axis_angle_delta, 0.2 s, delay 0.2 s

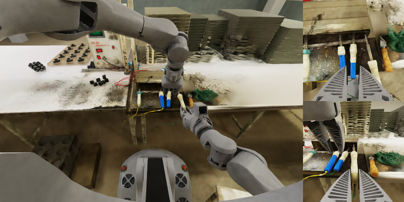R 257 -165 56, 92 8 -38, 9 -100 0, 21. L 340 -89 91, 37 -5 -93, -12 -99 0, 34. Camera -225 23 544, 75 0 -67, -1 -100 0

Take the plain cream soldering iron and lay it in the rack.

right position: -0.1 -0.4 0.1; rotation: 0.87 -0.44 -0.23 0.3; gripper: 0.0
left position: 0.2 0.0 0.0; rotation: -0.01 -0.03 -1.00 0.5; gripper: 3.6
